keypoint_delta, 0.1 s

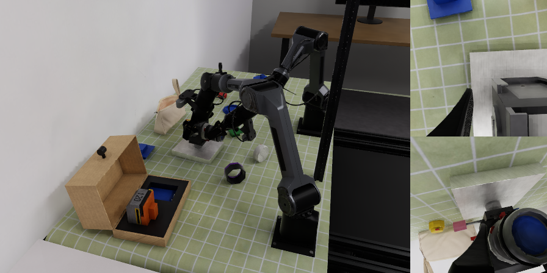R 32 655 1105, -73 67 13, -38 -24 -89, 69. L -45 654 1130, -38 90 20, 44 -1 90, 96. Camera 745, 0 52 86, 100 0 0

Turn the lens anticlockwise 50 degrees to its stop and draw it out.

R500500500502501504498499496 L500503500504502502500501494
